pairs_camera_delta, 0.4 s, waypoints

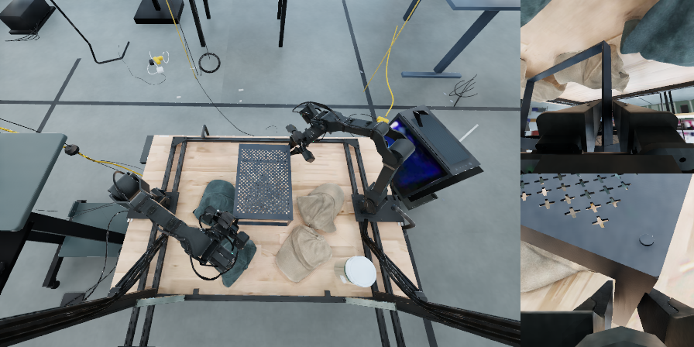R 119 -90 888, -71 55 44, -40 -83 39, 15. L -92 170 767, 46 -30 84, -80 -55 24, 11. Camera 912, 0 -42 -91

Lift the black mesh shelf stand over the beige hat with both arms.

R: position x=-4 y=+6 z=+15 rotation rx=+0.0 ry=-0.7 rz=-1.3 grip=-15 | L: position x=+6 y=+12 z=+12 rotation rx=+0.0 ry=-0.3 rz=-1.6 grip=-11
